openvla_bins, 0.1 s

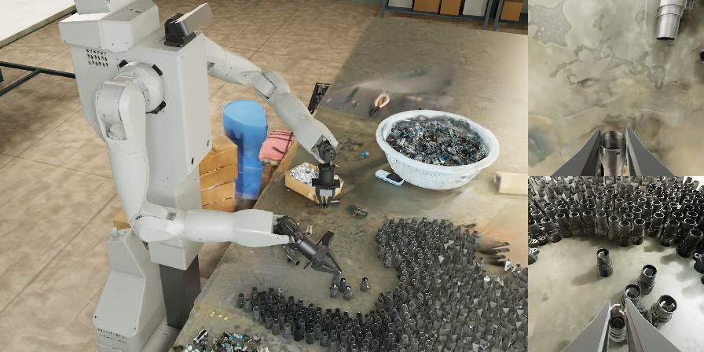R 231 299 1779, 79 61 -11, -49 52 -70, 14. L 223 106 2077, -2 92 38, -100 -5 8, 23. Camera 1310, 0 -83 -56

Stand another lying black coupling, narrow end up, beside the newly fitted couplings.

127 129 129 128 129 128 29 132 129 124 126 127 126 58
